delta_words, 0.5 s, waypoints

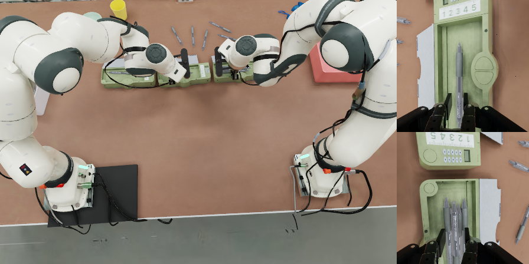R 158 1050 722, -3 92 38, -7 -38 92, 33. L -120 1055 699, 8 92 38, 11 37 -92, 22. Camera 1105, 0 94 35, 100 0 0

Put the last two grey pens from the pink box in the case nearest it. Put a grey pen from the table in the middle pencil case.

R left 4 down 10 away 16 tipnear 1 close 1 L right 1 down 8 away 20 tipright 1
